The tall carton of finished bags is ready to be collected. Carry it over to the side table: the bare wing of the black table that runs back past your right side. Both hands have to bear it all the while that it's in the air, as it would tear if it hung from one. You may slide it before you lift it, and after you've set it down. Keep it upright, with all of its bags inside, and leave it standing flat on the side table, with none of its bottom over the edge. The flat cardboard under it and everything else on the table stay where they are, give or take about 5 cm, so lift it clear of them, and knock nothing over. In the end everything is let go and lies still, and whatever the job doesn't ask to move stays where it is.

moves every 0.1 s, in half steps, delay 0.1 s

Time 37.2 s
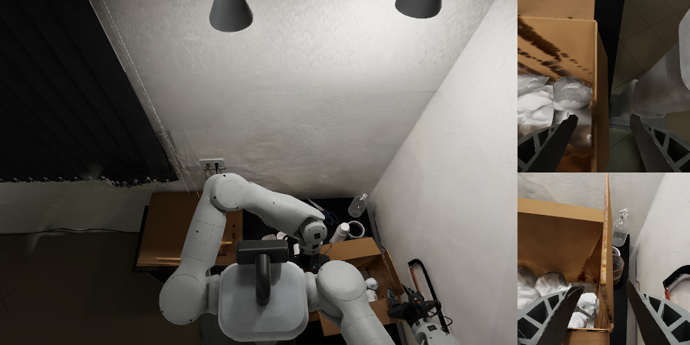C557 R615767303492560580598490518048e570671227 L539771310502587451402493483056e471671351

R507440425 L503422518e465472499
R506452439 L504436514
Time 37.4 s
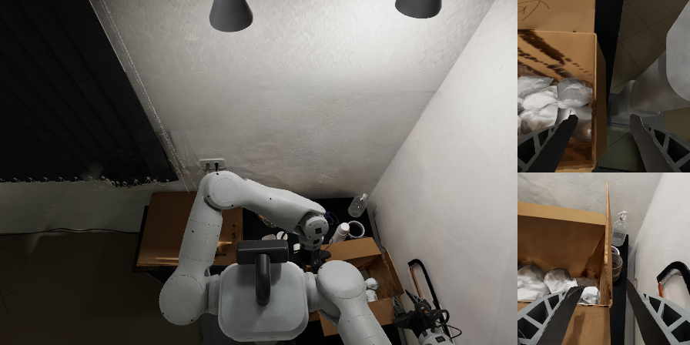C557 R615761296492560580598490518048e566667227 L539764312502587452402493483056e468669351

R506464454 L503452511
R505482476 L502476507
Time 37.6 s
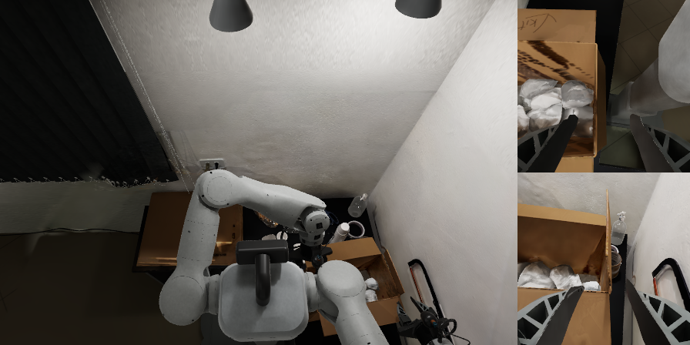C557 R615757292492560579598490517048e563665227 L539759313502587452402493483056e467667350

R505494489 L503490505
L501496503
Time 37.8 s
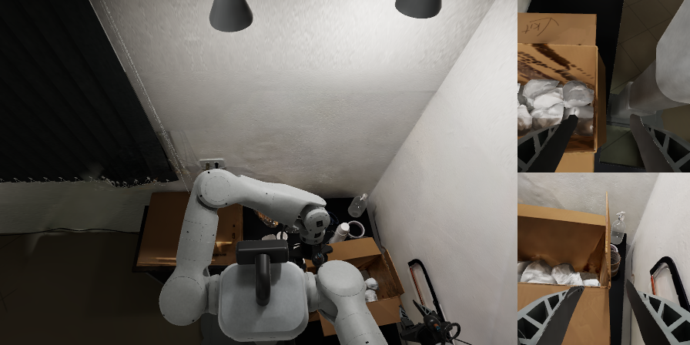C557 R615756291492561579598490517048e562664228 L539758313502588452402493483056e466666350

hold
hold
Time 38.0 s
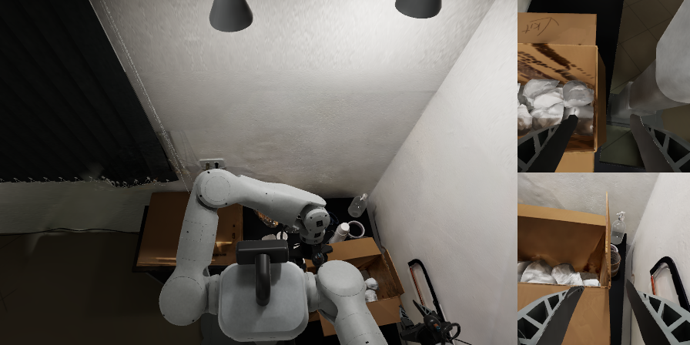C557 R615756291492561579598490517048e562664228 L539758313502588452402493483056e466666350

hold
hold
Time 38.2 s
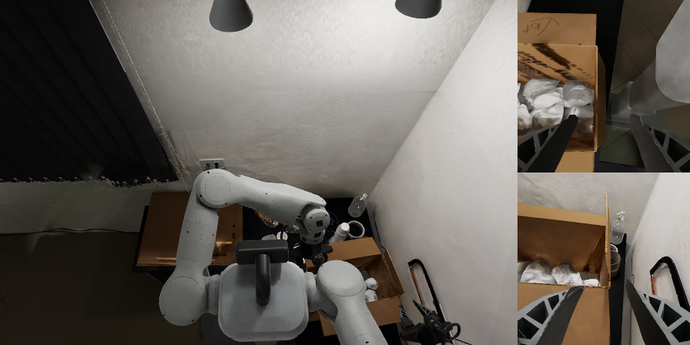C557 R616756290492561579598490517048e562664228 L539758313502588452402493483056e466666350

hold
hold
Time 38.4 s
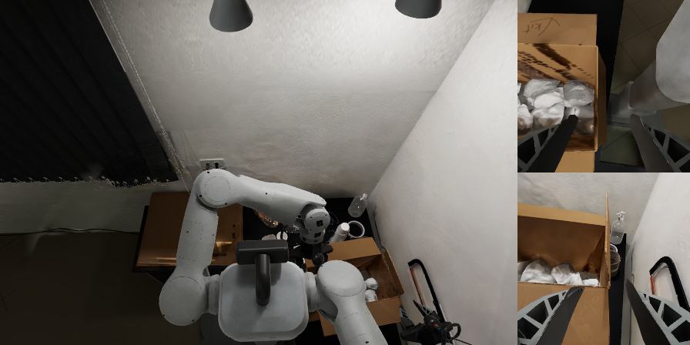C557 R616756290492561579598490517048e562664228 L539758313502588452402493483056e466666350

hold
hold
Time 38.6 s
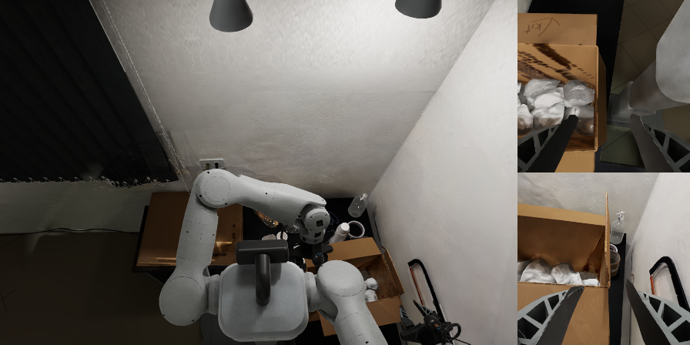C557 R616756290493561579598490517048e562664228 L539758313503588452402493483056e466666350

hold
hold
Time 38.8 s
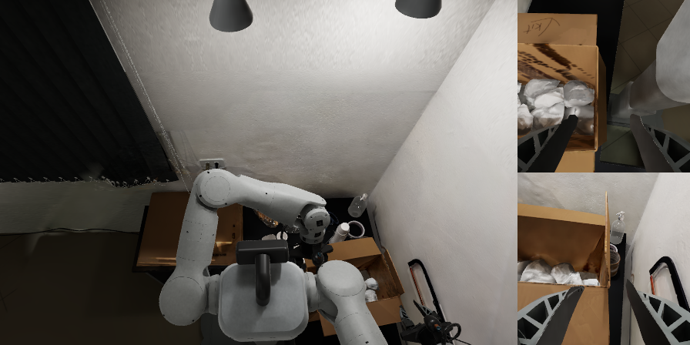C557 R616756290493561579598490517048e562664228 L539758313503588452402493483056e466666350

hold
hold
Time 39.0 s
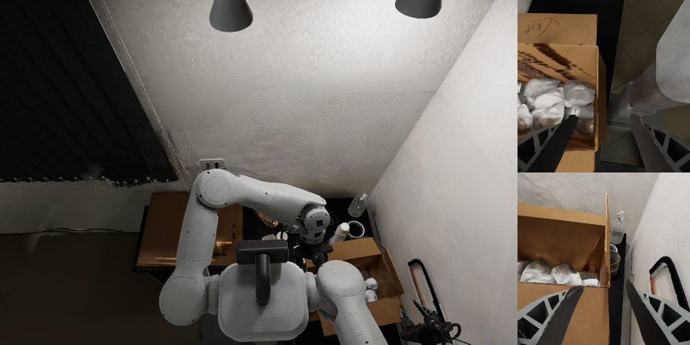C557 R616756290493561579598490517048e562664228 L539758313503588452402493483056e466666350

done
